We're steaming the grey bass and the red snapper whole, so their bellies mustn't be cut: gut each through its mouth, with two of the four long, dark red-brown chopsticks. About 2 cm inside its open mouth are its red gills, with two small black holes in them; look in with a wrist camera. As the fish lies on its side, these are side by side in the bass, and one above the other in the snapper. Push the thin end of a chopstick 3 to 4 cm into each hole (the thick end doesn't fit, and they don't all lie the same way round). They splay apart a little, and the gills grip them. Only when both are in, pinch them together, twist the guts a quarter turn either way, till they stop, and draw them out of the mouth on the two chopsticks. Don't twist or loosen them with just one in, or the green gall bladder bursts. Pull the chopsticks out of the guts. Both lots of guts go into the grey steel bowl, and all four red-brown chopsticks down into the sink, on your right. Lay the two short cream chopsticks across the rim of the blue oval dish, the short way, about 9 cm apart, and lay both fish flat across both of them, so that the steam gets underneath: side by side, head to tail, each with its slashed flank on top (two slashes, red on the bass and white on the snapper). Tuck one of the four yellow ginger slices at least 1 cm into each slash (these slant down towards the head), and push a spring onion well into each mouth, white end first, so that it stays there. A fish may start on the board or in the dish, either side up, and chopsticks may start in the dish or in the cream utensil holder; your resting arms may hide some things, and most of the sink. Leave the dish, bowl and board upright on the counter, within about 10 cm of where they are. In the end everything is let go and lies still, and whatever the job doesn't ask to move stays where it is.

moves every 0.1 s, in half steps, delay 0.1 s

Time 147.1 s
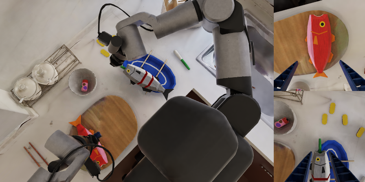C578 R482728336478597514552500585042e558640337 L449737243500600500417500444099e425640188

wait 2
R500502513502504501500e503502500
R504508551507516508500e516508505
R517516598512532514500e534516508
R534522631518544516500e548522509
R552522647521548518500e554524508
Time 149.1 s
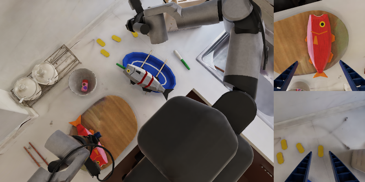C578 R498735385472581551588500548042e574649338 L449737243500600500417500444099e425640188

R502690501e448614496
R514676481495502496500e461604488
R516590482496500495500e484552491
R504520495
R496498502
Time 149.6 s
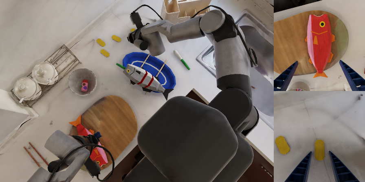C578 R499764384474582551589500547042e567665338 L449737243500600500417500444099e425640188

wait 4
R498500499
R498504499
R498506499
R500506500
R500506500
R500506500
R501508498
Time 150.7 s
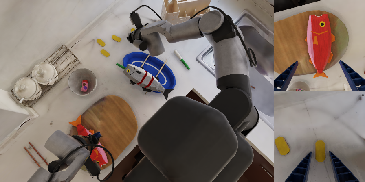C578 R499765384474582551588499547042e567665337 L449737243500600500417500444099e425640188

R501508498
R502506497
R500500500
hold
hold
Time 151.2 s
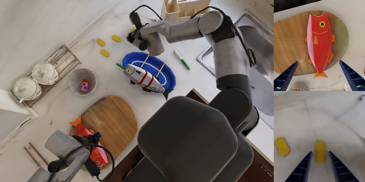C578 R498765385474582551588500547042e567665337 L449737243500600500417500444099e425640188

hold
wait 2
R500498500
R500498500502500501494
R500498500502500501494
R503500500500500500488
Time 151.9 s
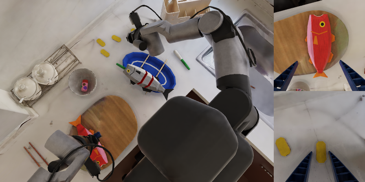C578 R498764384473582551588500547037e567665337 L449737243500600500417500444099e425640188

R502500501500500500488
R502500501500500500488
R502500501500500500488
R502500501500500500488
R502500501500502500494
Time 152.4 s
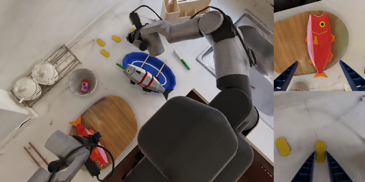C578 R498764384473582551588500547025e567665337 L449737243500600500417500444099e425640188

R502500501500502500494
R502466501500500500494
R500430500500500500504
R496442505
R493476502
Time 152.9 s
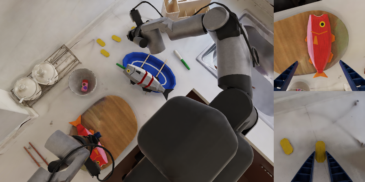C578 R499756385473582551588500547025e569661338 L449737243500600500417500444099e425640188

hold
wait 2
R496496502e500498500
R482488504502498507500e500496500
R461474506502498517500e499492502
R442460504503496522500e499488502
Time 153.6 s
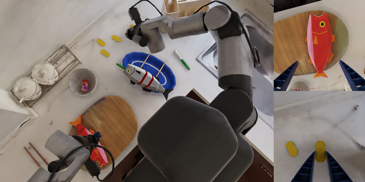C578 R495754385468580552588504547025e569659338 L449737243500600500417500444099e425640188

R426446505504492528500e499486502
R412434497504488535500e499482502
R408424489501486538500e499478502
R404418475498482539500e499476502
R402410461494480538500e497476500
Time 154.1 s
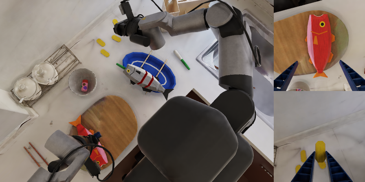C578 R472736383440564547577531556025e569654339 L449737243500600500417500444099e425640188

R405406444491474536500e497474500
R413406430489470534500e499472502
R427412418486468529500e500470500
R442422404482466521500e500470500
R458430396479464514500e501470498
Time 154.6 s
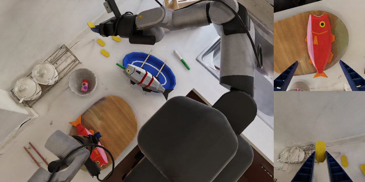C578 R451714362415548520548558566025e569647339 L449737243500600500417500444099e425640188

R474442391480462507500e501470498
R494456395480464500500e502470497
R512472401482466491500e504474498
R527486410485470484500e505476496
R539496422487474480500e505476496
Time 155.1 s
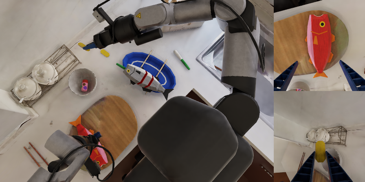C578 R451705335416552483530570565025e569640338 L449737243500600500417500444099e425640188

R548504436489476474500e505476496
R554512451492482471500e504478495
R554514468496488472500e505480496
R557518478499490472500e505482496
R552516487502494474500e505484496
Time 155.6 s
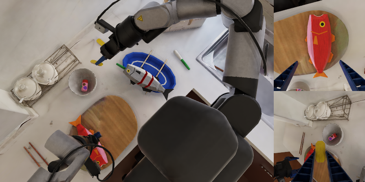C578 R466708323436569467538567564025e570635337 L449737243500600500417500444099e425640188

R545512494502496477500e505486496
R538510499502498481500e502488497
R528508503502500487500e502492497
R518506503503500492500e501496498
R507502500e500498500
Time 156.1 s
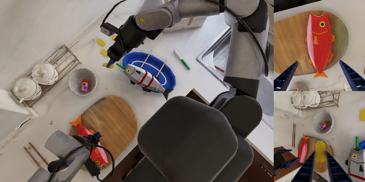C578 R474711322447578467546559566025e571632337 L449737243500600500417500444099e425640188

hold
hold
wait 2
R513512490499496494500e494502501
R546542462498488476500e486506502
R591574436499480454500e475512504
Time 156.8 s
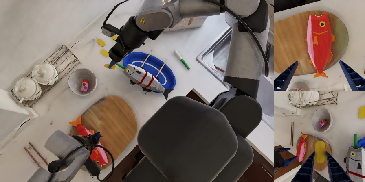C578 R479715320455582466549555567025e570633337 L449737243500600500417500444099e425640188

R628592429506476439500e469518504
R649590445515476434500e465520504
R649572472522476437500e464522501
R630552497528480446500e467520500
R594532511527486460500e473518500
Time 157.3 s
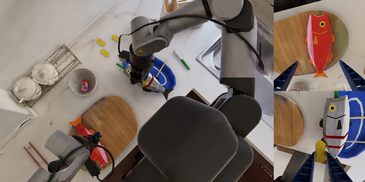C578 R515734311512597478555512583025e563637337 L449737243500600500417500444099e425640188

R553516510520492477500e483512500
R519506502506496492500e493506500
R504502498
hold
hold
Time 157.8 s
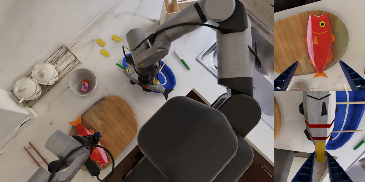C578 R521736312522597487552500585025e560638337 L449737243500600500417500444099e425640188

hold
R501504498
R501506498
R501508498
R500508500
R498508499
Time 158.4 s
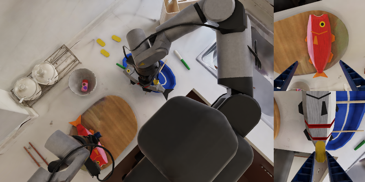C578 R522737312522596486553500585025e560639337 L449737243500600500417500444099e425640188

R498508499
R500508500
R500508500
R498508499
R498506499
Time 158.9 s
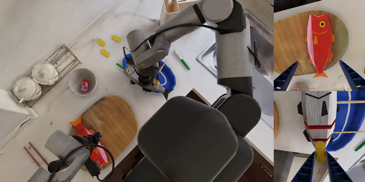C578 R522739312522596486552500585025e559640337 L449737243500600500417500444099e425640188

R500506500
R500506500
R500508500
R497508500
R500504500
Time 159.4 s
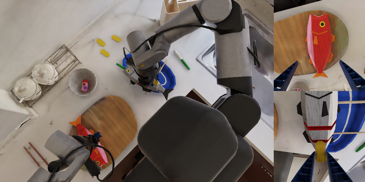C578 R521740312522597486553500585025e559640337 L449737243500600500417500444099e425640188

hold
R500504500
R497506500
R496508502
R496508502
R499504502
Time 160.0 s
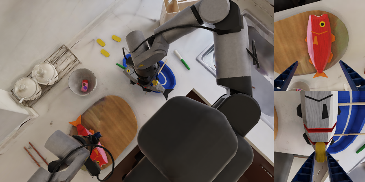C578 R521742312522597486553500585025e558641337 L449737243500600500417500444099e425640188

R499504502
R497506500
R497506500
R496506502
R496508502
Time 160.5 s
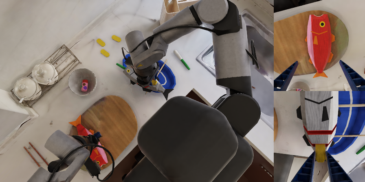C578 R520742313522596486553500585025e557642337 L449737243500600500417500444099e425640188

R496508502
R496506502
R496506502
R497504500
hold
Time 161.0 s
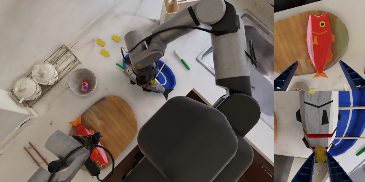C578 R519744313522596486553500585025e556643337 L449737243500600500417500444099e425640188

hold
hold
R500502500500500500514
R500502500500500500514
R500500500502500501509
hold
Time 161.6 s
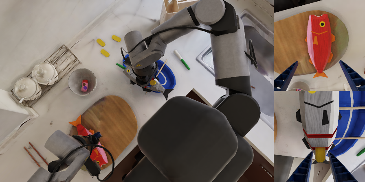C578 R519744313522597486553500585038e556643337 L449737243500600500417500444099e425640188

hold
hold
R499468502
R500438500
R496422499
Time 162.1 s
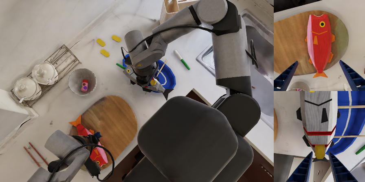C578 R520738313522597486553500585038e558640337 L449737243500600500417500444099e425640188

R494422501
R496454502
R496486502
hold
hold
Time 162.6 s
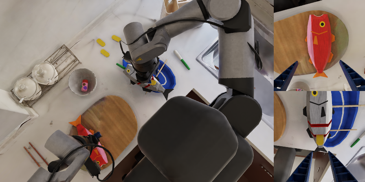C578 R519729313522597487553500585038e561636337 L449737243500600500417500444099e425640188

R486504509501500506500e499504502
R444520538506502522500e503514502
R394536581513506540500e510528507
R366538622520508553500e516540509
R362530657527508560500e523546510
R379514677533506560500e528546509
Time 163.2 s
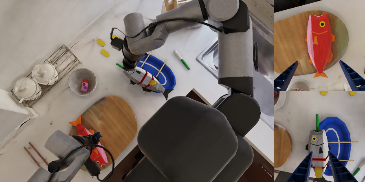C578 R491735338482598502553508584038e563642338 L449737243500600500417500444099e425640188

R410500683539504552500e528544506
R442490667537502540500e525540504
R473490630530500527500e522532501
R492494581519500514500e514520501
R502500531508500506500e507508500
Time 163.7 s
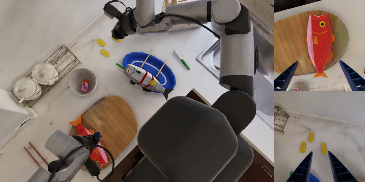C578 R476733375452583529552500586038e568650339 L449737243500600500417500444099e425640188

R501500506
hold
hold
hold
R499520502e493510500
R495564506498498499500e481538498
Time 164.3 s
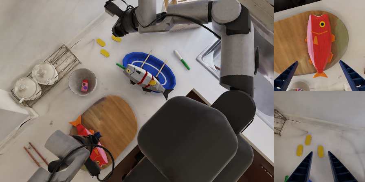C578 R476734377450581530551500586038e568654339 L449737243500600500417500444099e425640188

R495614506498494499500e470570493
R504644501498494499500e470586487
R515640494497496498500e476582482
R516600492e485558484
R509544494e495526494
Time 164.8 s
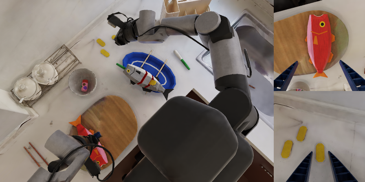C578 R476763377450582527547500588038e562667337 L449737243500600500417500444099e425640188

R501510498
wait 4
R498502499
R498504499
R500506500
R500506500
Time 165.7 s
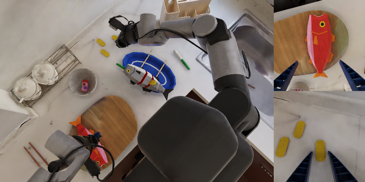C578 R476764377450582527547500588038e562670336 L449737243500600500417500444099e425640188

R500506500
R501506498
R503508500
R503510500
R500500500
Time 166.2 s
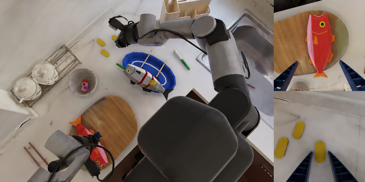C578 R476765377449582527547500588038e561670335 L449737243500600500417500444099e425640188

R500500500500500500500
hold
hold
hold
R501498498
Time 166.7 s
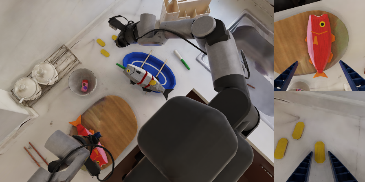C578 R476765377449582527547500588038e561671335 L449737243500600500417500444099e425640188

R500498500500500500494
R502500501500500500494
R502500501500500500488
R502500501500500500488
R502500501500500500488
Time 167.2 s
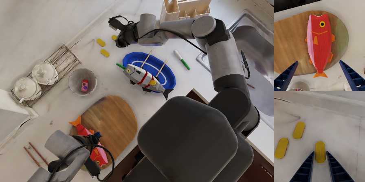C578 R475765377449581527547500588026e561671335 L449737243500600500417500444099e425640188

R502500501500500500488
R502500501500500500494
R502500501500502500494
R502456501500502500494
R502410501500500500504
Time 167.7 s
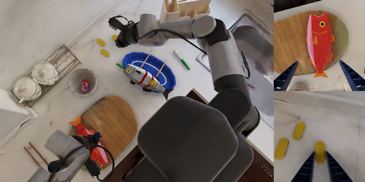C578 R477763376450582527548501588025e563668336 L449737243500600500417500444099e425640188

R494380508
R495380504
R493382502
R493382502
R495428504
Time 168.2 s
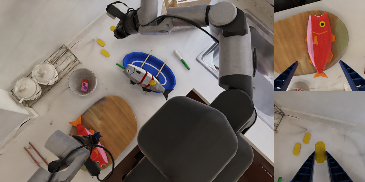C578 R476734377449582527548500588025e569655339 L449737243500600500417500444099e425640188

R495472504
hold
hold
R502502484495500496500e494496501
R506512442484500485500e484488501
R516522389472502474500e471478498
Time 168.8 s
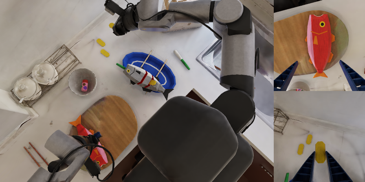C578 R477733372453585523548503587025e568650339 L449737243500600500417500444099e425640188

R535522344463502462500e462468497
R568514323462498451500e459460494
R597498325465496444500e456454492
R618480343472496437500e458452489
R621466376480496440500e462456487
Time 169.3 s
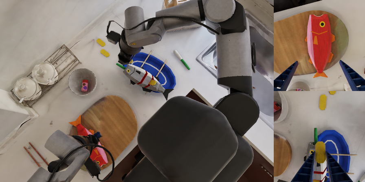C578 R499735329499600492553508584025e560642338 L449737243500600500417500444099e425640188

R603462412489496452500e474464488
R568470453496496469500e486476492
R525486484498498489500e495488496
R504496498
hold
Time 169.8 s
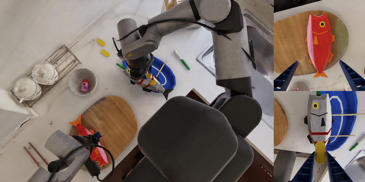C578 R514730317523596486552500585025e555637336 L449737243500600500417500444099e425640188

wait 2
R500516500e497508500
R500544500e490522503
R503554500e489526502
R504530498e493516502
R502508501
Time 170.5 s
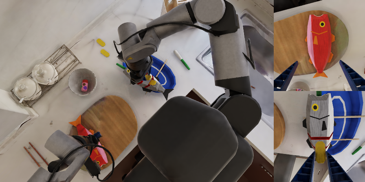C578 R513737317522597486553500585025e553639336 L449737243500600500417500444099e425640188

hold
hold
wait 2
R500504500
R500506500
R500508500
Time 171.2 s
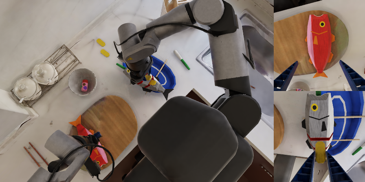C578 R513738317522596486553500585025e553640336 L449737243500600500417500444099e425640188

R500508500
R501506498
R500506500
R500508500
R500508500
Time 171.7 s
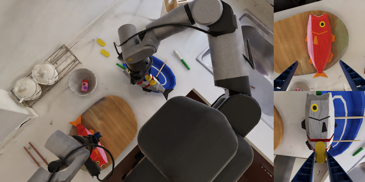C578 R513739317522597486553500585025e553641336 L449737243500600500417500444099e425640188

R501506498
R500508500
R500508500
R502508501
R500506500
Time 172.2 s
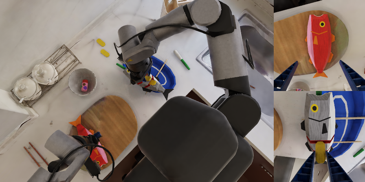C578 R513741317522597486553500585025e552642336 L449737243500600500417500444099e425640188

hold
hold
R499504502
R498506503
R498506503
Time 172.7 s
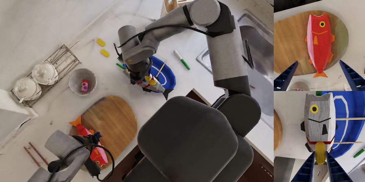C578 R513741317522597486553500585025e552642336 L449737243500600500417500444099e425640188

R496506502
R499504502
R499504502
R499504502
R496506502
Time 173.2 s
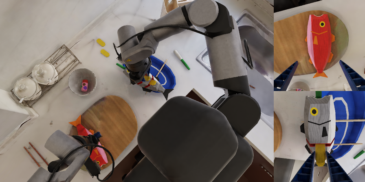C578 R512742318522597486553500585025e551643336 L449737243500600500417500444099e425640188

R496506502
R496506502
R496506502
R496506502
R498506503
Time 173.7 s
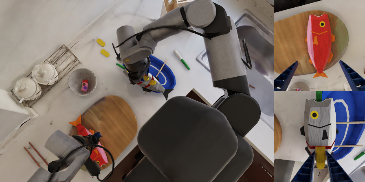C578 R511744318522597486553500585025e550644336 L449737243500600500417500444099e425640188

R499504502
hold
hold
hold
R500502500500500500514
R500500500500500500513
